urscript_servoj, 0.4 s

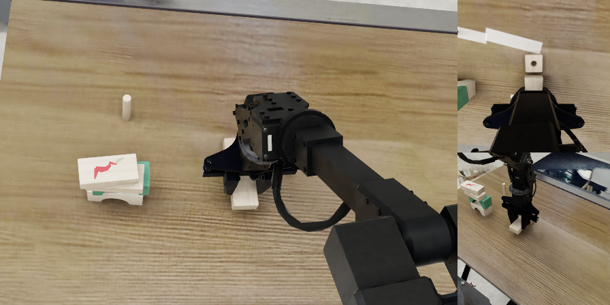R joints 10 13 33 1 43 6, 274 50 34, 1 0 -100, 5 -100 0, 27. Camera 0 185 710, 41 -16 -90, -4 -99 15
servoj([0.1750, 0.2222, 0.5695, 0.0142, 0.7548, 0.1134])
rq_move(132)

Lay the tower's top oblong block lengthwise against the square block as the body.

servoj([0.1760, 0.2777, 0.5677, 0.0066, 0.6954, 0.1045])
rq_move(162)
